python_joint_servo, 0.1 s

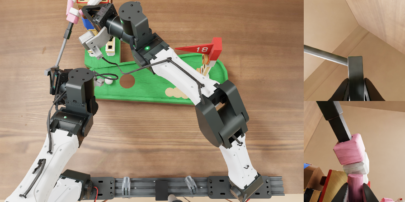R joints 39 130 107 17 -18 -97, 489 209 272, 54 84 -10, -1 13 99, 15. L joints -14 65 37 -4 -53 108, 326 309 212, 69 65 -33, -65 34 -68, 17. Camera 32 22 907, 28 1 -96, -1 -100 -1
right.servo_j([0.678, 2.262, 1.860, 0.289, -0.323, -1.696])
right.gripper.move(0.015)
left.servo_j([-0.245, 1.136, 0.645, -0.071, -0.918, 1.883])
left.gripper.move(0.017)

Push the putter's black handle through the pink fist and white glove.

right.servo_j([0.693, 2.263, 1.853, 0.282, -0.342, -1.699])
right.gripper.move(0.009)
left.servo_j([-0.249, 1.172, 0.683, -0.081, -0.927, 1.885])
left.gripper.move(0.014)
